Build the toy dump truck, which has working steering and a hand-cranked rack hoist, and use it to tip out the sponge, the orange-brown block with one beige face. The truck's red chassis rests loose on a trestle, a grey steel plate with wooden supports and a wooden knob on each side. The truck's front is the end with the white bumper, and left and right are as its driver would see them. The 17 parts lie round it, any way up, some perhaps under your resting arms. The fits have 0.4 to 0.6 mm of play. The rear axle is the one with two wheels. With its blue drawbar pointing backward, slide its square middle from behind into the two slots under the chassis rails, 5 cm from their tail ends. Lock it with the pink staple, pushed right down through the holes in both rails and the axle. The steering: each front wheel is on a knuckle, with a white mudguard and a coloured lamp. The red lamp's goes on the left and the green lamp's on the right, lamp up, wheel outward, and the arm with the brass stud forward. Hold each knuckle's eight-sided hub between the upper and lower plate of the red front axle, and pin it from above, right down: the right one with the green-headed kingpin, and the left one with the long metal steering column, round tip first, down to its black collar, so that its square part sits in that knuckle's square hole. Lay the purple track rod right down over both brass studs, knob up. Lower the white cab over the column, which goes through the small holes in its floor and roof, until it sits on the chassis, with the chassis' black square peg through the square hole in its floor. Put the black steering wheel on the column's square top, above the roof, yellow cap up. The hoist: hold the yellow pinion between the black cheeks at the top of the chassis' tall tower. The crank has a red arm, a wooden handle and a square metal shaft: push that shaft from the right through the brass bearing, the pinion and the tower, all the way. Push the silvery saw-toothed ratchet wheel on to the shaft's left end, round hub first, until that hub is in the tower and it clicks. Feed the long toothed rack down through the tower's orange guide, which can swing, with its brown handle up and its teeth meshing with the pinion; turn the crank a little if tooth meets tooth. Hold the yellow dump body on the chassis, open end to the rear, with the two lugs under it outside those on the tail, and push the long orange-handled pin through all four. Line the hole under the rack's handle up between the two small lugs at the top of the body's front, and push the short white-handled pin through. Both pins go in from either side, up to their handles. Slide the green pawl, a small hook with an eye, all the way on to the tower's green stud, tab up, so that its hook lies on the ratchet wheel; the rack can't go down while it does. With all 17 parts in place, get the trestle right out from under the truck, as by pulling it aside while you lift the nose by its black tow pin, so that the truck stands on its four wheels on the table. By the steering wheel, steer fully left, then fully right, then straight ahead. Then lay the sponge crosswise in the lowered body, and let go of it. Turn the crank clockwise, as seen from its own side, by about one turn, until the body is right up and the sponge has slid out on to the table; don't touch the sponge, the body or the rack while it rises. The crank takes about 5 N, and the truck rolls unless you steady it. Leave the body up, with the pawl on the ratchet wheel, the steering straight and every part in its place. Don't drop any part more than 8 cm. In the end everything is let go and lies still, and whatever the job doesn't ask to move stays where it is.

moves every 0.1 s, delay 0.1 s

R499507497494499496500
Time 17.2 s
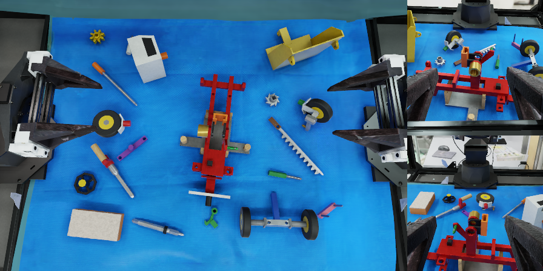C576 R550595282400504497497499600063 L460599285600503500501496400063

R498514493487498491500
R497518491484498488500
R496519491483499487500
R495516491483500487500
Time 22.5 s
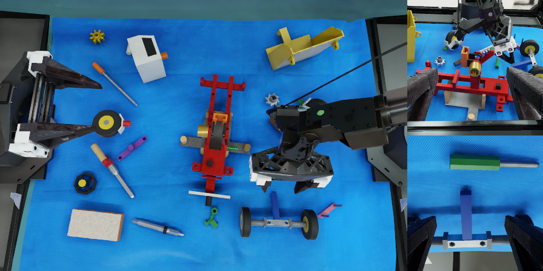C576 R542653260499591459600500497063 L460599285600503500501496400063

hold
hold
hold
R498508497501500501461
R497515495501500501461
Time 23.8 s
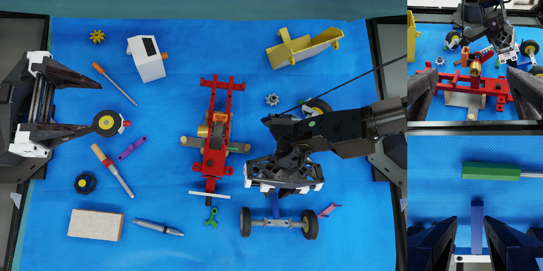C576 R539659257496591460600503496025 L460599285600503500501496400063

R506514497
R506512499
R507511500
R506511500
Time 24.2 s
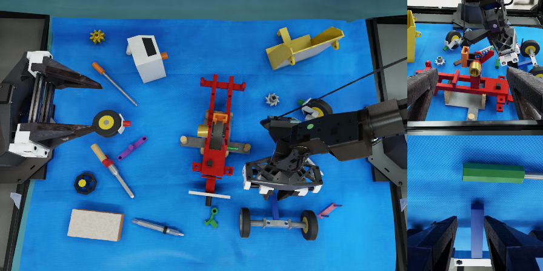C576 R539660256495591459600504496025 L460599285600503500501496400063

R506510500
R507511500
R507511500
R507511500
R507511500
R507511500
R505500503501500498500
R503490507501500499500
R506494507501500498500
R507501506502500497500
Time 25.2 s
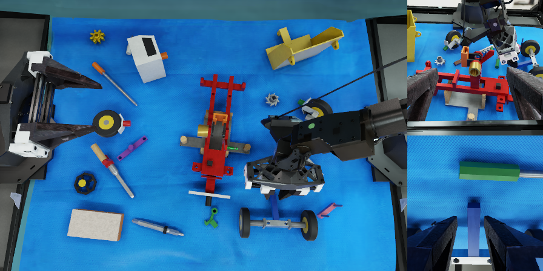C576 R539659256496591460600503497025 L460599285600503500501496400063

R505508504501501497500
R504510501
R503513500
R504515500
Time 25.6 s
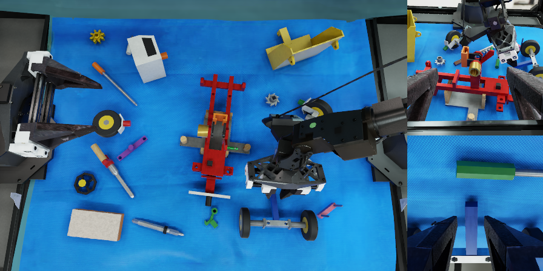C576 R540659257497592460600502496025 L460599285600503500501496400063

R505513500
R505512499
R506513497
R507512498
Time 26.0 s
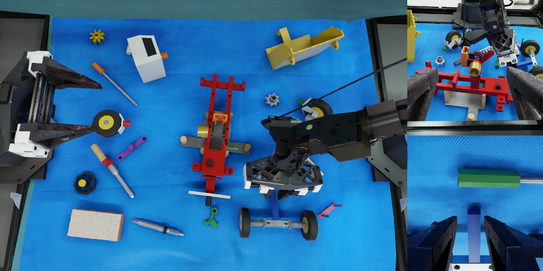C576 R539662256496592460600502495025 L460599285600503500501496400063

R506509500
R506508501
R506507501
R506507501
R506507501
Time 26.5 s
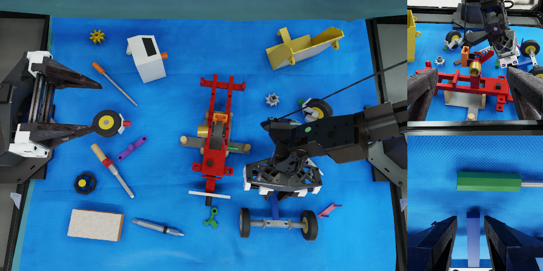C576 R540663256497592460600502496025 L460599285600503500501496400063

R505505500
R504504500
R503504500
R503504500501499499475
R503504500501499499475
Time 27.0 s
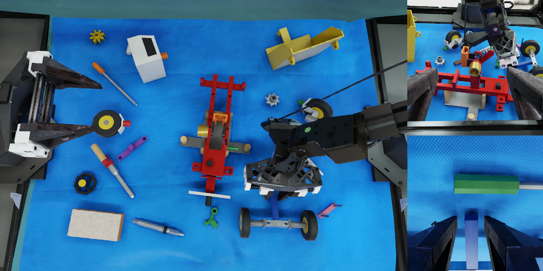C576 R540663256497592460600501496018 L460599285600503500501496400063

R503502502501499499488
R503501502501500500489
R503502501501500500489
R502501502
R503502502
R502501501
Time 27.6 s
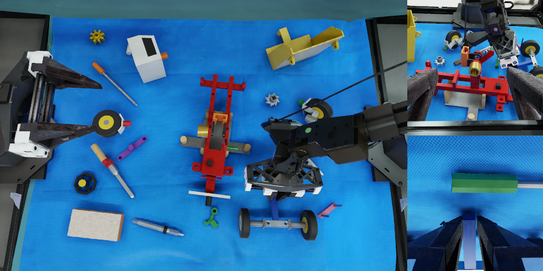C576 R540663255497592460600501496011 L460599285600503500501496400063

R502501501
R502502501
R503502502
R502501502
R503502502
R502485502501499501490 L501485503504499504500
R502468501500500502490 L502470506508499507500
R498448508500501509490 L503456509511498509500
R493438515500502515490 L504452511512498510500
R490436525502503518490 L504452511512499512500
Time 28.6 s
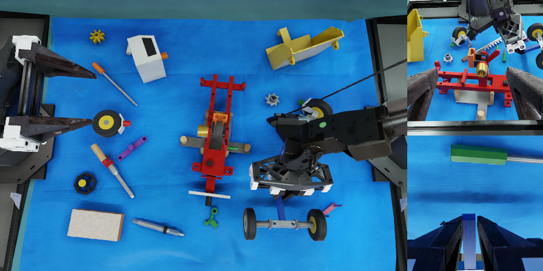C576 R541653256493592460600507497011 L461590286599513502501505400063

R489439533503505518490 L504453511511500514500
R488444539504506517490 L504454510509500515500
R487445541505506516490 L503454510509501516500
R483449548507506514490 L503455509509502516500
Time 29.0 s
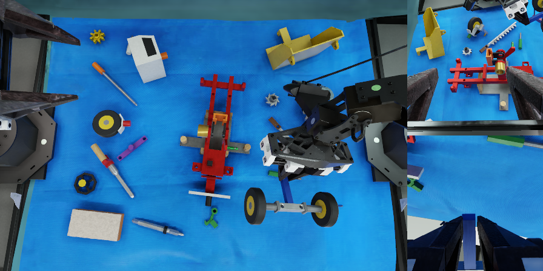C576 R538633267474590464596526494011 L462575290595530504498520402063

R481452552509506513490 L503454509509502516500
R481466551509506508490 L503459508508502514500
R483476548509506504490 L501464508507503512500
R484482545508505502490 L501468508506503510500
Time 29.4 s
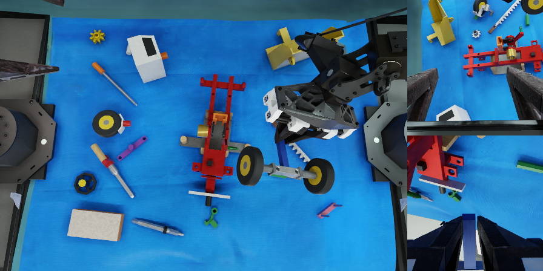C576 R534621283462589474593536490011 L463561292587548504489529405063

R487489530506503502490 L500478506503501506500
R488491531505503501490 L501479504503502505500
R486491536506503500490 L500476504504503506500
R485490545507504499490 L500473506504503507500
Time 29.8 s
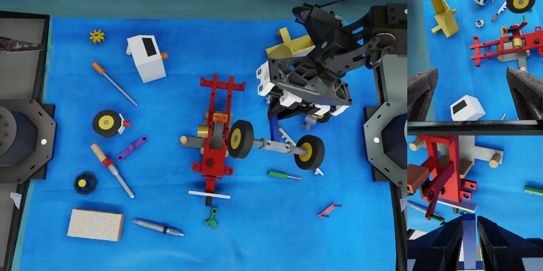C576 R530618293462591481593537490011 L463554294582557504482533407063

R488492533506504500490 L500480505503502505500
R488492533506503499490 L499489503
R487491536507503499490 L499493501
R485490545507504499490 L499494501
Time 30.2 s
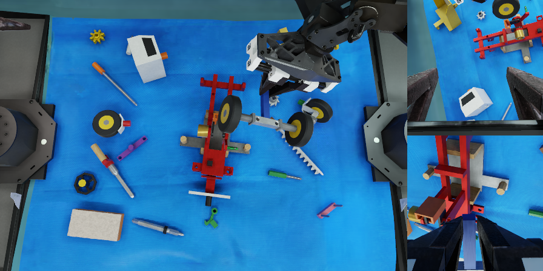C576 R527617304465593488593534490011 L464549295578562504477535409063

R489491534506503500490 L499495501
R489494534505503499490 L499495501
R488497537506502497490 L499497501
R486499545507503496490 L500498501
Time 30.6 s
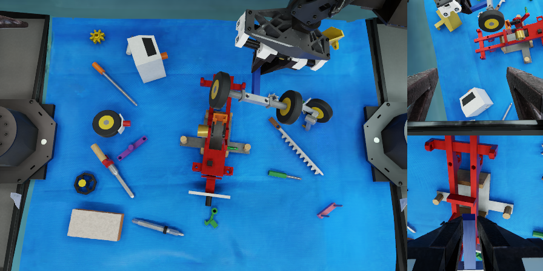C576 R524617315468595495594532489011 L463548295579562504477535409063

R487505546506503495490
R488512543505502494490
R489516540504502493490
R492508527503502496490
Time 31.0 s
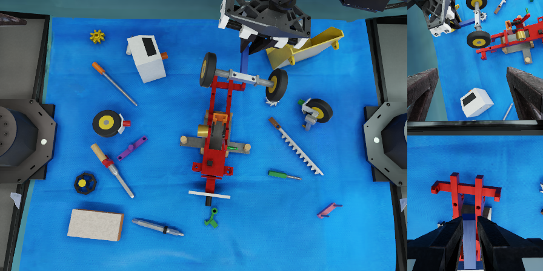C576 R520623328477597500597523489011 L463548295579561504478535409063

R493511525502501496490
R492516526502501495490
R492523532502502494490
R494512525503502497490
